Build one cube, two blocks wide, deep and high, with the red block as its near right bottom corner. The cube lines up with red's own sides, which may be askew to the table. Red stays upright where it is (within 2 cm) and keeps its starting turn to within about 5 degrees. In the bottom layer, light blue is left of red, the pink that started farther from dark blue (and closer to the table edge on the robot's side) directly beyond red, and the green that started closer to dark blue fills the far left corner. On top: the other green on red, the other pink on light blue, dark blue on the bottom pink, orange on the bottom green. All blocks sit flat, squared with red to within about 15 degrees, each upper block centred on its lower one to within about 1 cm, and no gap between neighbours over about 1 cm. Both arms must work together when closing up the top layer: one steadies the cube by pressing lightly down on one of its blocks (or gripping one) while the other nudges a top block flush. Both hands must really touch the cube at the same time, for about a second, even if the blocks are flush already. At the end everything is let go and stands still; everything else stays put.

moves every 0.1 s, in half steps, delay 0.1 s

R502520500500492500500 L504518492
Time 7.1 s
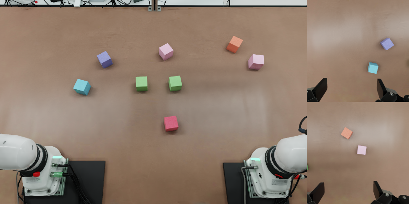C569 R636630406498600496600502499089e633590295 L379633410498600498600502491089e371589296

R504538502500484500500 L508534486500502500500
R508566502502474500500 L516558476
R510584504502466500500 L522574466502506500500
R514594498504462500500 L523580454504506500500
R516594492504460500500 L525582446504506498500
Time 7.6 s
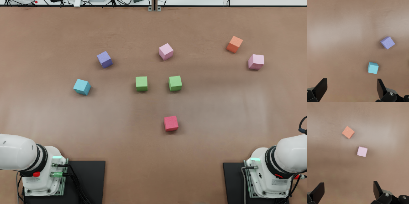C569 R636642408498600495599503514089e633590294 L381643409498600497599502489089e371589293

R518592486504460500500 L523580442504506498500
R518588484504458498500 L523580440504506498500
R520586484506458498500 L523580442506506498500
R520586484506458498500 L525580444506506498500
R522586484506458498500 L525580446506506498500
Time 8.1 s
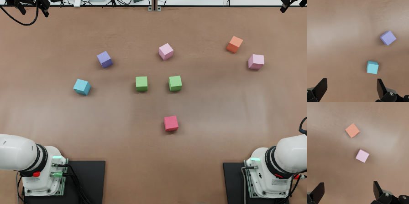C569 R637659409498600495593504536089e633590293 L384658402498600497599502486089e371587286

R524586486506460498500 L525580446504506498500
R524586488506460498500 L525578448504506498500
R524584488506458498500 L525578448506504498500
R522584490506458496500 L527578450506504496500
R522586492506458496500 L527576450506504496500
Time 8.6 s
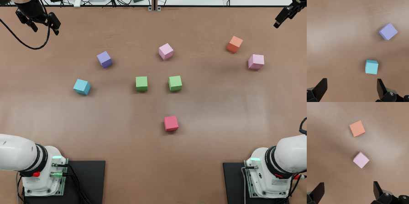C569 R639677408498600496581504558089e634590293 L388674395498600497598502482089e371586280

R522588494504458496500 L525576450506504496500
R522590498504458498500 L525574450506504496500
R524592502504458498500 L527574450504504496500
R524594504504460498500 L527574450504504496500
R524594506504460498500 L527572452506504498500
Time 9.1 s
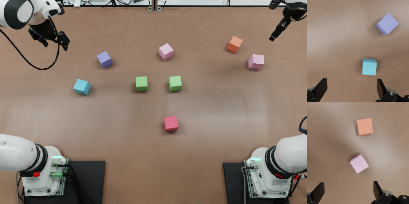C569 R641694407499600497564503577089e634590295 L392691387498600497598501478089e371586277

R522594506504458498500 L527572452506504498500
R522594506504460498500 L527572452506504498500
R520592506504460498500 L527572452504504496500
R520592504504464498500 L525574454504504496500
R518592506502466498500 L525576458504504496500
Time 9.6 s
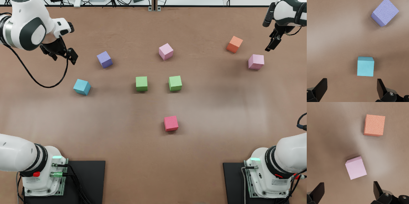C569 R644714408499600498541502591089e634593302 L397708379498600498597501474089e372586277

R518590506502464498500 L525578462504504496500
R516584506504464500500 L526576468
R514564506504472500500 L522560478
R510542504504478500500 L520552484502502498500
R504524504504482500500 L518544490
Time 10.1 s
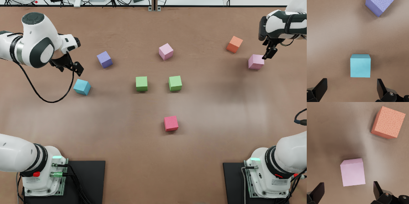C569 R646728408500600498524502597089e635596309 L399720373499600499596501472089e373586279

R500512504504484500500 L516540492
R500508504504486500500 L514536494
R502508502502488500500 L512530494
R504506502502490500500 L510520496
R504504502502494500500 L510518498502502498500
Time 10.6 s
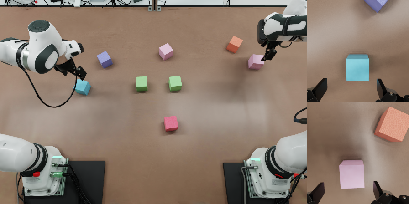C569 R646731408500600498517501599089e635597311 L401727371499600498596500471089e374587284

R504502504 L510516498
R504502504 L508518498
R502502504 L508522498
R502502502 L508520498
L508514500
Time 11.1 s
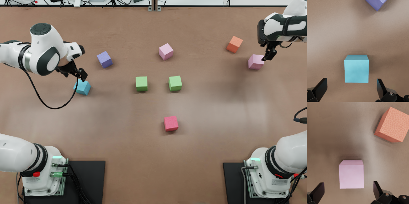C569 R646731408500600499515501599089e635597311 L401730371500600498596500471089e374587286

L508508500
L508504500
L506502502
L506500502
L506502500
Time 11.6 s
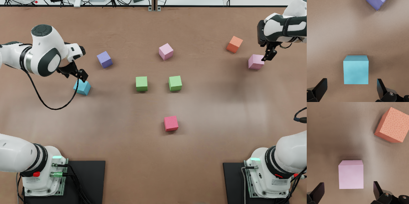C569 R646732408500600500515500599089e636597311 L401731371500600499596500471089e374587287

L504502498
hold
hold
hold
hold
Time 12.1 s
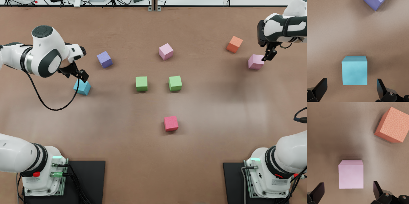C569 R646732408500600500514500599089e636598311 L402731371500600499595500470089e375587287

hold
R506516498
R510534496
R510556496
R508568500
R504566502
R502558504
R500546506
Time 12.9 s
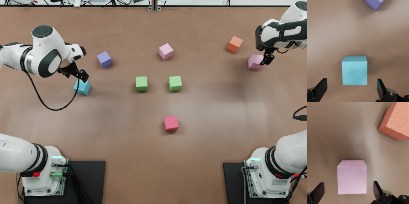C569 R648741407500600500515500599089e636600315 L402731371500600499595500470089e375587287

R500534506
R500526508
R500522508
R500522508
R500524508
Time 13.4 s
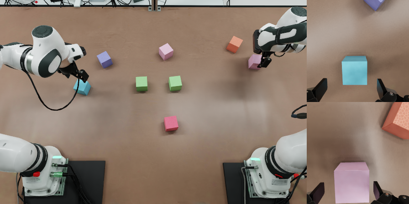C569 R648746407501600500515500599089e636602318 L402731371500600499595500470089e375587287

R500524508
R500520508
R500514508
R500508508
R502506510
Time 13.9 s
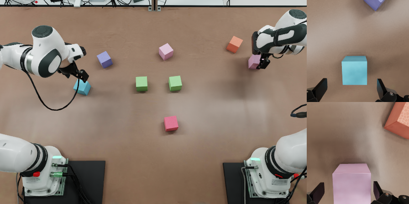C569 R647749407501600500515500599089e637604320 L402731371500600499595500470089e375587287

R502504510
R502504510
R500504508
R498504506
R498502504
hold
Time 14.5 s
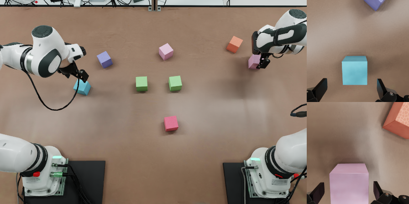C569 R648750408501600500515500599089e637604321 L402731371500600499595500470089e375587287

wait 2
R498498496
R498498496
R498498496
R498498496
R498498496
R498498496
R498498496500500502460
R498498496500500502460
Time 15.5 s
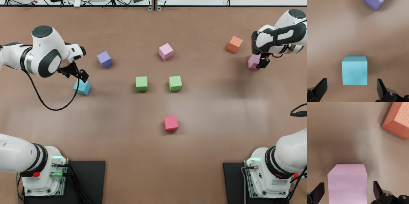C569 R648750408501600500514500599088e637605321 L402731371500600499595500470089e375587287

R498498496500500500460
R498498496500500500460
R498498496500500500460
R498498496500500500460
R498498496500500500460
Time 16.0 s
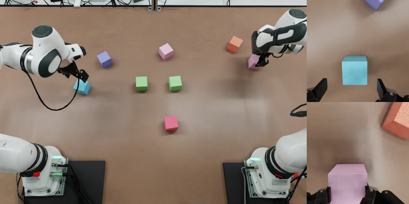C569 R648750408500600500514500599055e637604321 L402731371500600499595500470089e375587287

R500498496500500500460
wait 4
R498478496
R498458496
R486418492
R474384486
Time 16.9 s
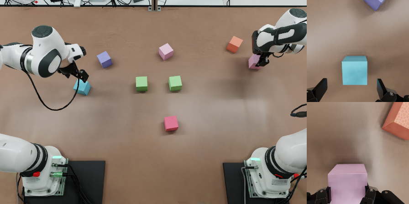C569 R647748408500600499514500599055e637603319 L402731371500600499595500470089e375587287

R460382477500494500490
R450392469502490498490
R437418461502478498490
R431442455502468498490
R427464453500462496490
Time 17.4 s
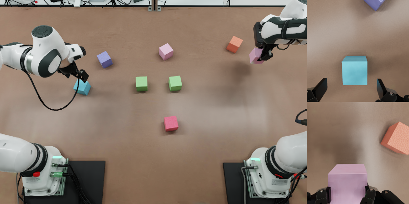C569 R639729404499600500507500600055e634595306 L402731371500600499595500470089e375587287

R427476453500462496490
R425486455500462496490
R427490457502464496490
R427492457502464496490
R427492459504464496490
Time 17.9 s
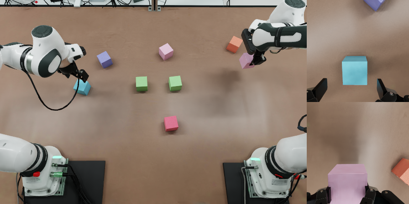C569 R622726394498600498483501599055e631591297 L402731371500600499595500470089e375587287

R425490461504464496490
R426490463506466496490
R424490465506466496490
R424490467506466498490
R424490469508464498490
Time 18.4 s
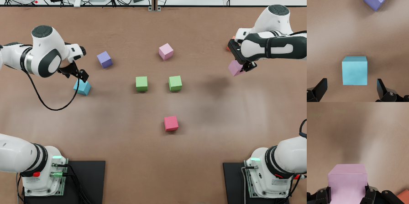C569 R607725384499600497462503592055e628589291 L402731371500600499595500470089e375587287

R424490471508464498490
R422490471508466500490
R420490471508466500490
R418492471508466500490
R416492469506466502490
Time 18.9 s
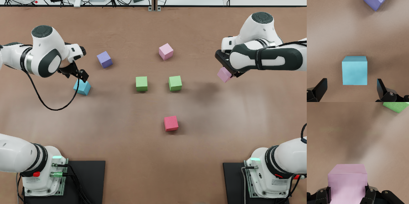C569 R591725376500600497442503582055e625589287 L402731371500600499595500470089e375587287

R414490469506466502490
R414490471506466502490
R412490471506466502490
R412490469506466502490
R412490469506466504490
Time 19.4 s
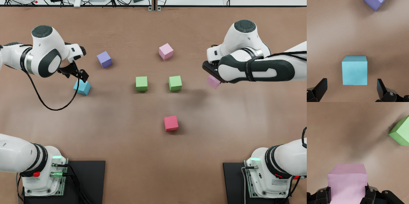C569 R576725367501600497426503567055e623588284 L402731371500600499595500470089e375587287

R410488469506466504490
R408488471506468504490
R406488473506468504490
R404486475504466504490
R400486477504466504490
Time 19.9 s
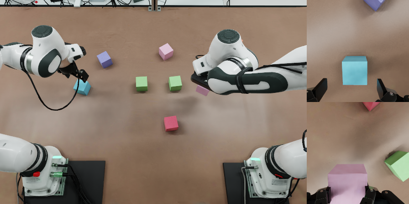C569 R559724356502600498412502547055e620588282 L402731371500600499595500470089e375587287

R398488479504466504490
R396492479502466504490
R396496477502466502490
R394500479500464502490
R394502479500464500490
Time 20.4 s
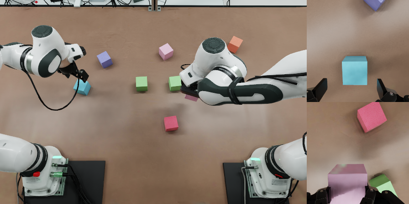C569 R544722347500600500404500527055e618589282 L402731371500600499595500470089e375587287

R396504481500464498490
R396506481502466498490
R400508483502470498490
R420508493500476500490
R430516499500478500490
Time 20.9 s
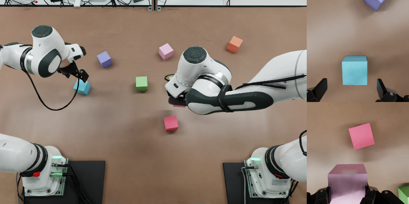C569 R530722340500600500400500509055e614590285 L402731371500600499595500470089e375587287

R440520507502478498490
R446522509502478498490
R446522507502480500490
R450520509502482500490
R458514515502488500490
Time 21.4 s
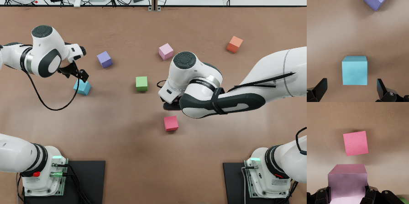C569 R524725337500600499400500497055e611592289 L402731371500600499595500470089e375587287

R462514516502488502490
R466516518504488502490
R468520518504486502490
R466522518504486502490
R464522518504488502490
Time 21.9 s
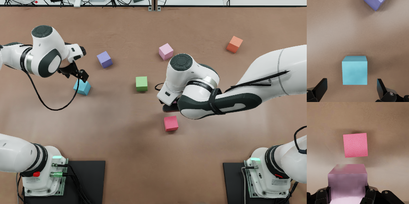C569 R523728336502600498401501490055e609593292 L402731371500600499595500470089e375587287

R462518518504490504490
R462512518504494504490
R464508520504496504490
R466506520504496504490
R468506520504496504490
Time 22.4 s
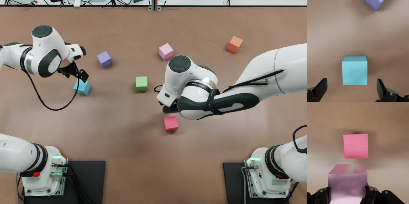C569 R522729335502600498401501487055e608594293 L402731371500600499595500470089e375587287

R468506520504496504490
R472506516
R480508512
R490506508
R496502504
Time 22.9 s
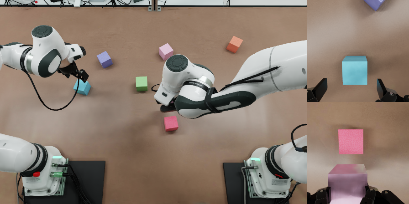C569 R518730338500600499401500485055e607595296 L402731371500600499595500470089e375587287

hold
R504496502
R506494500
R506496500
R506494500
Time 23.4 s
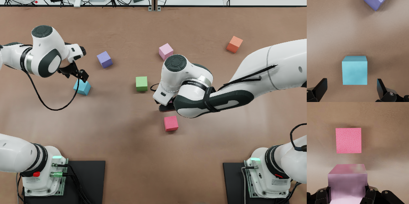C569 R517731338500600499401500486055e606596297 L402731371500600499595500470089e375587287

R506494500
R506494500
R506494500
R506496500
R506496498
R506498498
R508500496
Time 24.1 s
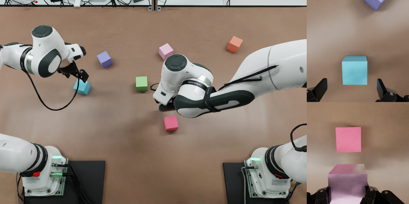C569 R517730339500600500401500486055e606595296 L402731371500600499595500470089e375587287

R508502496
R506502496
hold
hold
hold
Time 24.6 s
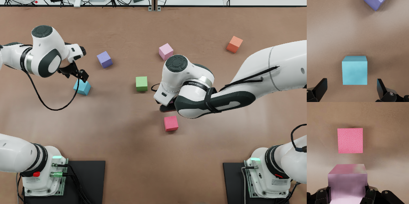C569 R518730338500600500401500486055e607595296 L402731371500600499595500470089e375587287

hold
R500518498 L500518494500498500500
R502536496 L500536488500496500500
R500558496 L500560488
R496576498 L502584492
R490586498 L502592496
R486588498 L502592500
R484570500 L502572504
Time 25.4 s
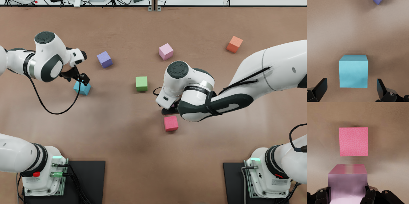C569 R520739337501600501401501486055e605597299 L402740369500600499596499472089e376589293

R484554496 L502560506
R484540492 L500552508
R484528494 L500540510
R484522490 L500530512
R488522486 L500524512
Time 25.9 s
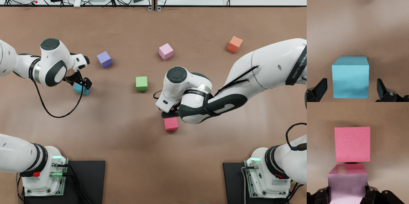C569 R520745336501600500401501486055e602600302 L402747368500600498596499472089e377591300

R490522488 L500518512
R492524486 L500518512
R492524486 L500518512
R492526490 L500518508
R490526494 L500514506
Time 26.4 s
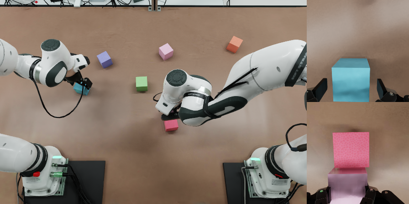C569 R520746334501600501401501486055e601600302 L402748369500600499596500472089e378591301

R490526498 L500508504
R490528500
R490528500
R488526498 L500494500
R488524498 L498496498
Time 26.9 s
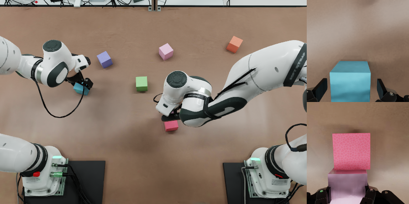C569 R521747333501600501401501486055e601600302 L402750370500600499596500472089e378592304

R488520498 L498496498
R488520500 L498496496
R488518500 L498496496
R488518500 L498496496
R490512500 L498496496
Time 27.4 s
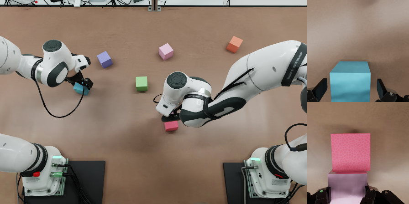C569 R520749333500600500401500486055e600601304 L402750370500600499596500472089e378592304

R490506502 L498496496
R492500504 L498496496
R494496504 L498496496
R498496502 L498496496
L498496496
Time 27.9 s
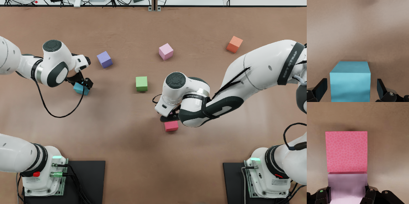C569 R519750333500600500401500486055e599602305 L402750370500600499596500472089e378592304

L498496496
R504500498 L498498496
R504500498
R504500498
R504500498
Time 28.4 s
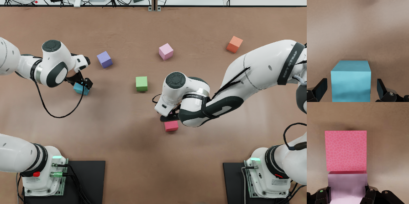C569 R519750333499600500401499486055e599602305 L402749370500600500596500472089e378592303

R504500498
R504500498
hold
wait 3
R500498500500500500534 L502500500500500500460
R500498500500500500534 L502500500500500500460
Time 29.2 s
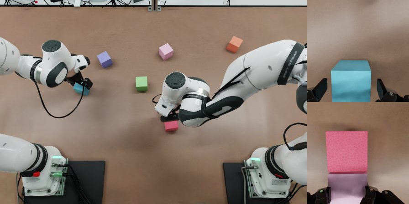C569 R519750333500600500401500486055e599602305 L402749369500600499596500472088e378592303

R500498500500500500534 L502500500500500500460
R500498500500500500527 L500500500500500500460
R500498500500500500515 L500500500500500500460
L500500500500500500460
L500500500500500500460
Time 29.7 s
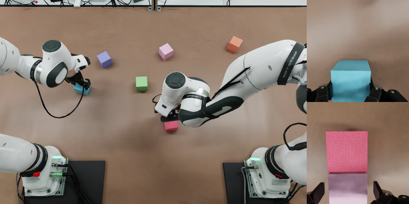C569 R519750333500600500401500486089e600602304 L402749369500600500596500472059e378591301

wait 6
R502478500 L502480500
R502458502 L502460500
R512418512 L514420492
R524386524 L526384486
R538382535500510502500 L544380477502504498490
R551394543500518502500 L558388471502510498490
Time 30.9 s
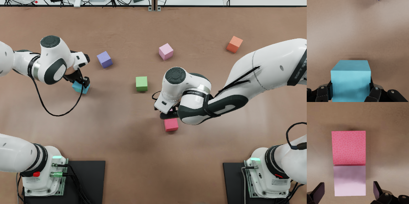C569 R520738336501600500401501488089e604598300 L404738369498600499596501471059e377589293

R563422547500530502500 L573416459502518496490
R571448545498540502500 L585440451500524496490
R575470549496544502500 L593464445498528494490
R577482555496548502500 L595478445496530494490
R577490559496546504500 L597488445496532494490
